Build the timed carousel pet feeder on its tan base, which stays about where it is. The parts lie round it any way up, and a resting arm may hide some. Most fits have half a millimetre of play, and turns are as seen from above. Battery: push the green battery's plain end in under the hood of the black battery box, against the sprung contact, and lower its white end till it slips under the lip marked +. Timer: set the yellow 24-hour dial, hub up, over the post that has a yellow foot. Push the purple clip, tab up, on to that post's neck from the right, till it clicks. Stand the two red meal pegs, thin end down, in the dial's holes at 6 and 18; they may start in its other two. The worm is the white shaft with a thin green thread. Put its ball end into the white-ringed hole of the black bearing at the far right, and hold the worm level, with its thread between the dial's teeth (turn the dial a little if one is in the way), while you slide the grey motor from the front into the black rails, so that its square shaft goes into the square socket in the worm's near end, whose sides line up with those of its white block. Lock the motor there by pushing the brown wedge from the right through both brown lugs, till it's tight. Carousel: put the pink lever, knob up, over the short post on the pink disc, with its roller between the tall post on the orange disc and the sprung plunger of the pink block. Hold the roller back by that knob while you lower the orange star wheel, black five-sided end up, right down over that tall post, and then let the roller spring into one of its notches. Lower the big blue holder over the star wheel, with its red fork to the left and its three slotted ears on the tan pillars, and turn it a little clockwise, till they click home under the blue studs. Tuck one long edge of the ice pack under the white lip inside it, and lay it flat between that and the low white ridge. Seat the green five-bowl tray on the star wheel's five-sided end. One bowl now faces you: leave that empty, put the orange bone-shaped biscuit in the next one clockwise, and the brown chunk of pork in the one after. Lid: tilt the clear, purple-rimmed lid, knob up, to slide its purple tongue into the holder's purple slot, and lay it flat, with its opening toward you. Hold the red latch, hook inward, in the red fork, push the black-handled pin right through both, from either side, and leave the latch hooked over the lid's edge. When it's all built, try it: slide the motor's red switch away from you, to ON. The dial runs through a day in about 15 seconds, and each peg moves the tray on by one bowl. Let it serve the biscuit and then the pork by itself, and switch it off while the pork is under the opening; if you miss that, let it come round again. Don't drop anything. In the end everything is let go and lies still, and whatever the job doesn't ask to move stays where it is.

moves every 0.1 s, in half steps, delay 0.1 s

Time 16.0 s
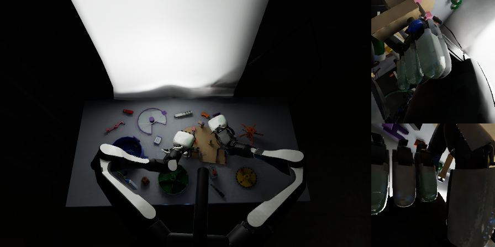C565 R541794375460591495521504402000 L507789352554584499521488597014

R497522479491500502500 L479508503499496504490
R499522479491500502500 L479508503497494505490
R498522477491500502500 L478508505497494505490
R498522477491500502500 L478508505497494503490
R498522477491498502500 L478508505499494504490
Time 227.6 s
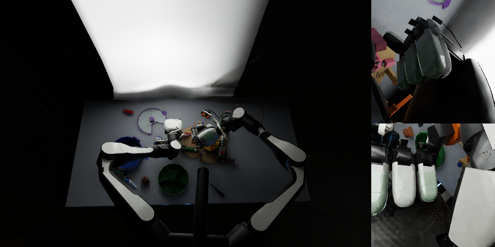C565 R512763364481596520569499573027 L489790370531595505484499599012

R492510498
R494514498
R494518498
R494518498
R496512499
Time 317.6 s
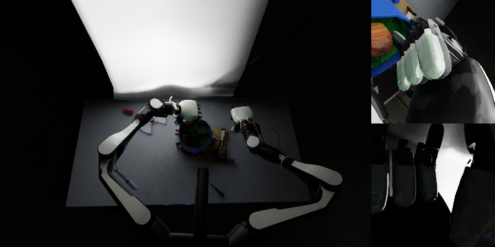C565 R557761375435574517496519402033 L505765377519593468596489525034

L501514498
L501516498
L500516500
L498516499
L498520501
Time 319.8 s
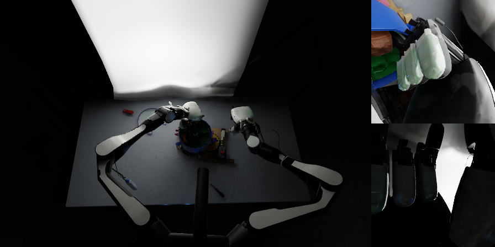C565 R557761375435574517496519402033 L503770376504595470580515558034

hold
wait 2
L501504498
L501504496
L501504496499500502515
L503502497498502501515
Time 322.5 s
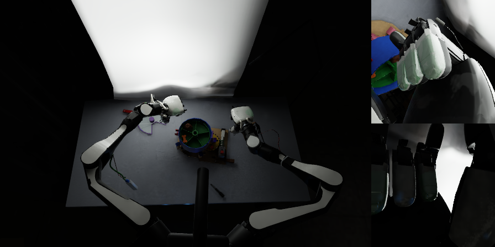C565 R557761375435574517496519402033 L480766386507599486585501552038

L389570537511486507500
L399564531511486507500
L410558528509486506500
L435546520507488504500
L455536513505492503500
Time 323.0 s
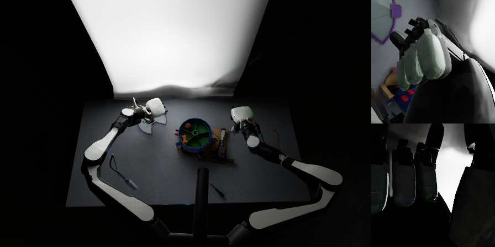C565 R557761375435574517496519402033 L455781394500600498580501559038

L480518505
L495506503
hold
hold
hold
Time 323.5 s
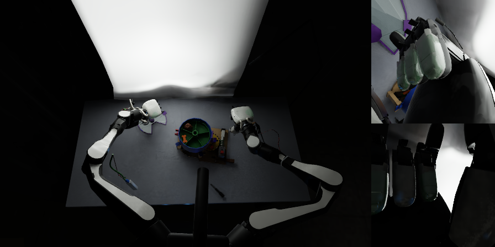C565 R557761375435574517496519402033 L451785395499600500579501561038

L499514502
L499524502
L502530501
L504524501
L502520501
L499518502
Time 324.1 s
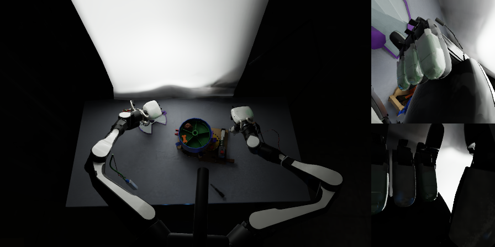C565 R557761375435574517496519402033 L451790396499600500579501561038

L498516501
L499516502
L500516500
L500510500500500500494
L500506500500500500494
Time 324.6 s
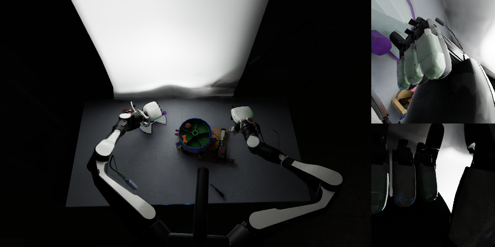C565 R557761375435574517496519402033 L451793396500600500579500561038

L502504499
L502504499
L502504499
hold
L502504499500502500488
L501504498500502500488
L502502499498500499492
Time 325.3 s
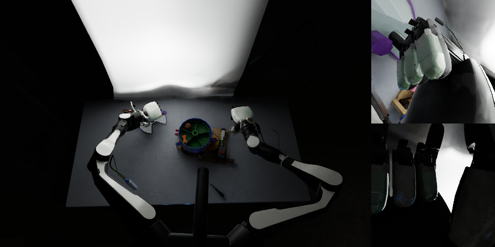C565 R557761375435574517496519402033 L451793396499600500579500561031

hold
hold
hold
hold
L500500500502500501484
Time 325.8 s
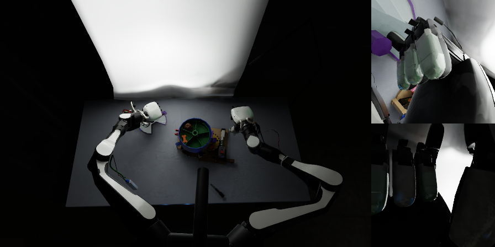C565 R557761375435574517496519402033 L451793396500600499579500561026

L500500500502500501484
L498500499500500500488
L498500499500500500488
L498500499500500500488
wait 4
L498474499
L498448499
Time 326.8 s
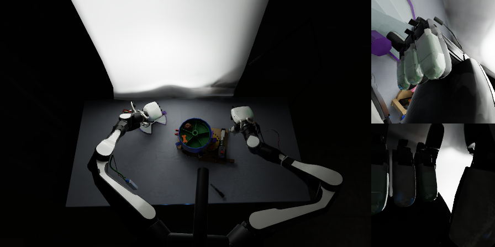C565 R557761375435574517496519402033 L451793396500600499579501561025

L504420499502506499490
L508404502505512495490
L527394491506522491490
L549390478505530487490
L573394465502536486490
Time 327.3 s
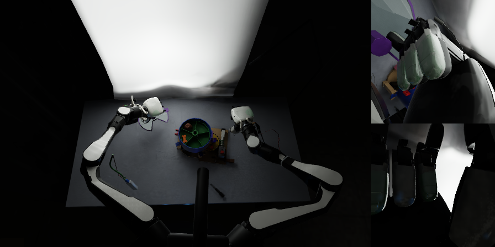C565 R557761375435574517496519402033 L457775393503600499585498552025

L581402459501536488490
L592416456504538493490
L602428450505540497490
L612444444505542503490
L620454443507544506490
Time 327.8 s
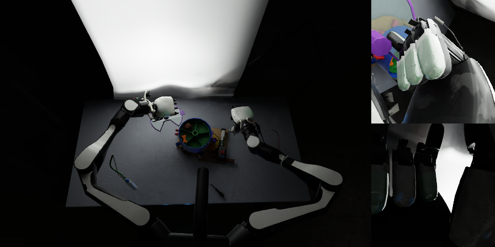C565 R557761375435574517496519402033 L479755381507600496597494522025

L625468440508544510490
L626474438507544512490
L608494443509540515490
L593510452510536517490
L553530471505522512490
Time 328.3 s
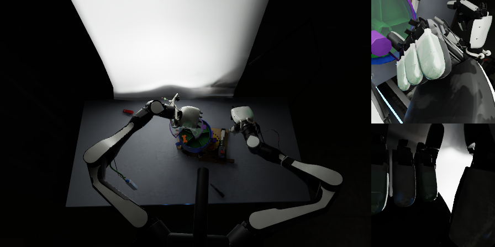C565 R557761375435574517496519402033 L504753368494600500599506489025

L526540488503510505490
L504526499
L499508504
L503494505
L503494505
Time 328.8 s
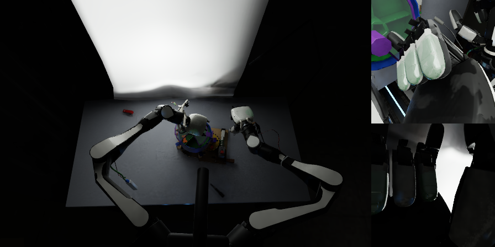C565 R557761375435574517496519402033 L507759366491600502598509484025

L501494504
L501494504
L501494502
L501494502
L503494503
L501494502
L501494502
L501494502
L501494504
L501494504
L501494502
L501494502
L501494502
L501494502
L501494504
L501496502
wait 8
L502504501499498498490
L506510500
L507514498
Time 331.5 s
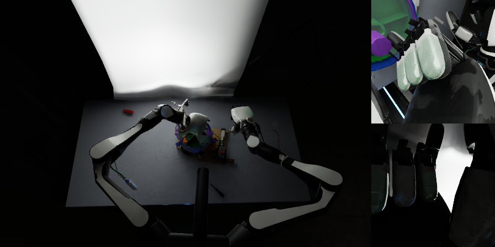C565 R557761375435574517496519402033 L508758366493600501599507486025

L507516498498498499490
L507516498
L507516498499500498490
L509512498
L514508495499500498490
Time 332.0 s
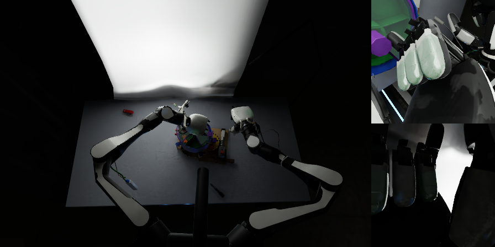C565 R557761375435574517496519402033 L509761366495600501599505487025

L516506496
L518506496499502498490
L513504497
L507502498
hold
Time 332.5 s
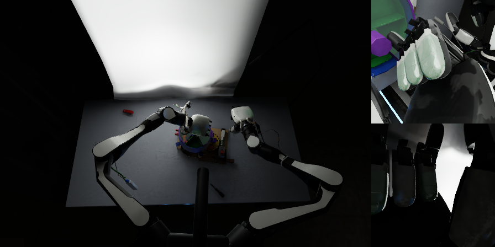C565 R557761375435574517496519402033 L511761366496600500599504487025

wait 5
L501506498499500498490
L501508498498500493490
L498510499496500493490
L496510499496498493490
L496508499498498493490
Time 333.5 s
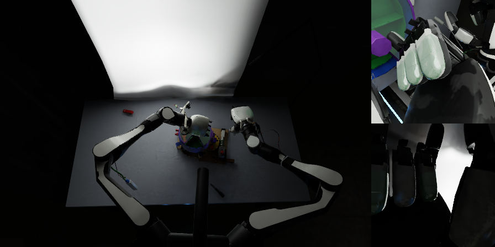C565 R557761375435574517496519402033 L512763365501600499599499486025

L496510499498498493490
L496506499
L496506499
L496506499
L496506499
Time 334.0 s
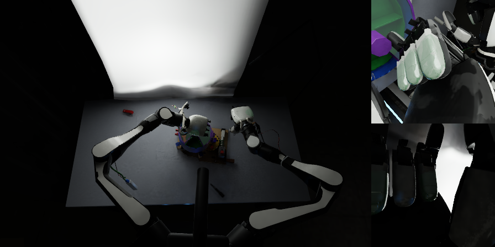C565 R557761375435574517496519402033 L512763366505600499599495486025

L496506499
L498506499
L498506499
L500500500500500500490
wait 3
L500500500500500500517
L500500500500500500517
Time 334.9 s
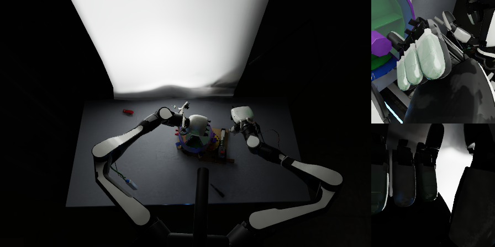C565 R557761375435574517496519402033 L512763366505600499599495486025

L500500500500500500513
L498502499500502500508
L498502499499502502506
L498502501501500502505
hold
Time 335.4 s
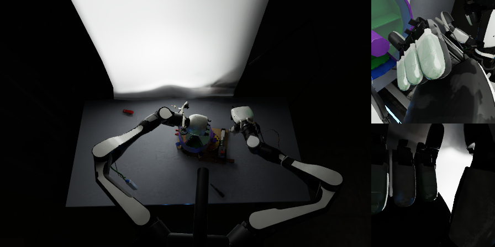C565 R557761375435574517496519402033 L512763366506600498599494487032

hold
L496502499
hold
hold
hold
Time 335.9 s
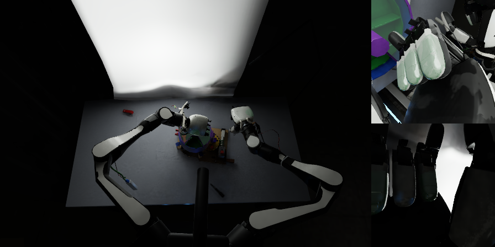C565 R557761375435574517496519402033 L513763366506600499599494487032

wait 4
R502500492488504515500 L498474501
R504500486477506531500 L498448501
R511496482469512546500 L506430491498492491500
R518494480464516552500 L516430477496484484500
R518492478463516556500 L533468436486474484500
R518490478464516559500 L548502405478468482500
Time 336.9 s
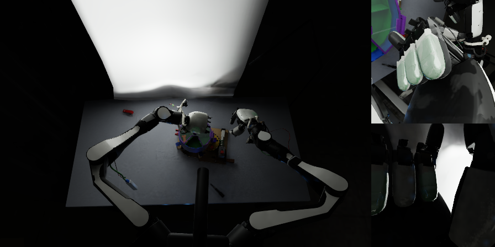C565 R556761369412547507486487402033 L513752361511599494599489500032

R519494474464516557500 L556530382473470485500
R522496473464516557500 L556542374471472486500
R519498468464518557500 L554550380474470489496
R517500465465520555500 L554554382473470493500
R513502464468522558500 L554558382470472494495
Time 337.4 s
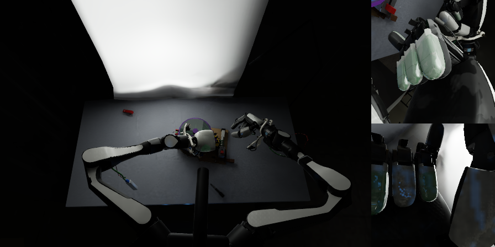C565 R557759363401503512488454412033 L524762337522595479595484527032

R512504462468524558500 L557558376469474494500
R513510460471526556495 L554564380468472496500
R508514454473526555495 L554568382468470496500
R504516452476528554500 L549566391468472498500
R501518449481528551500 L545560398469474498500
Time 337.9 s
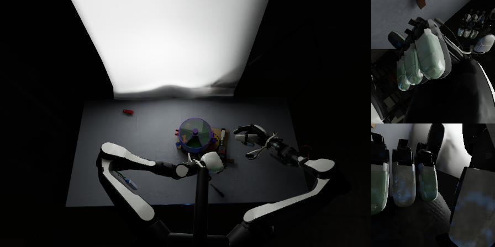C565 R560756356420457542500431428030 L535781310534586462582493557031

R499516456485524542500 L537544421478480498500
R499516463488518532500 L529534437482486499500
R498510477494510517500 L519516466490492499500
R497508487497502505500 L509506488
R497502495 L505500497
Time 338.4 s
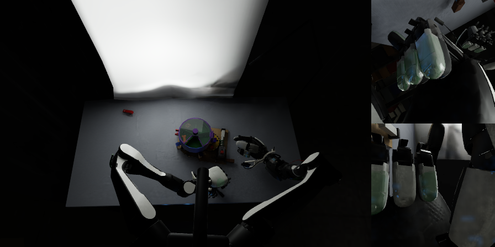C565 R560758349438444555506427432030 L540787297539581455575500566031

hold
hold
hold
L503514495498494499500
L504526493500490500500
L503530488499492502500
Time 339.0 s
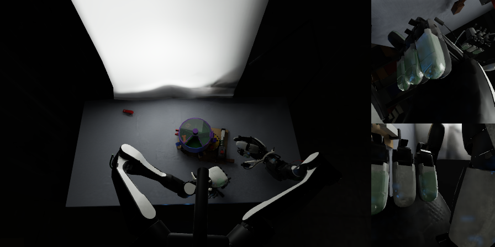C565 R560758349438444555506426433030 L540790297540581457573500569031

L504518491
L506514493
L505514497
L505516497
L505514495
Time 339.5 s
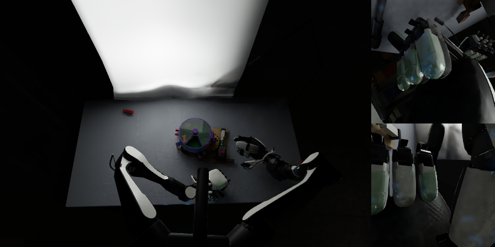C565 R560758349438444555506426433030 L541794296541581457572501570030

L505512495
L503510497500498500492
L502512499500498500492
L502514499498500499485
L501512498498500501489
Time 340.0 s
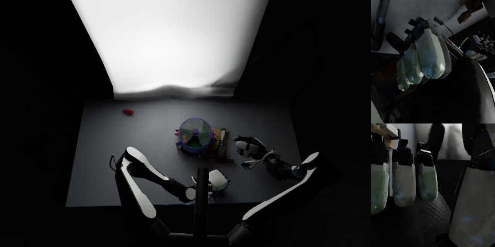C565 R560758349438444555506426433030 L541795296542580458571499570021

L498512499499500502482
L498510501499498502486
L499510504499498502492
L499508504499498502492
L499508504499498502492
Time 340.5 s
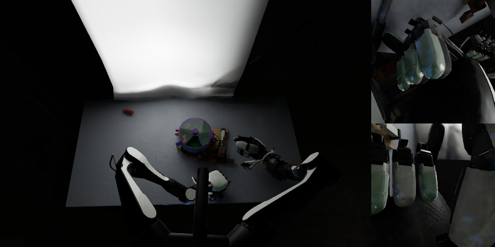C565 R560758349438444555507426433030 L542795295542580457572500570012

L499508504
L499510504
L499510504
L499508504
L499508504
L499508504
L499508504
L499508504
L497494503
L498480501
L500470500500500500492
L502462499
L502474501
L500488500
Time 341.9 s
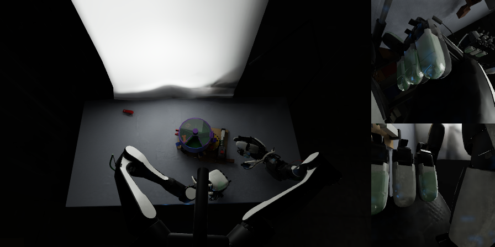C565 R560758349438444555507426433030 L541790295541581458572500570012

hold
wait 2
L500472500
L499444502
L503422530512500495492
L504416557525500492492
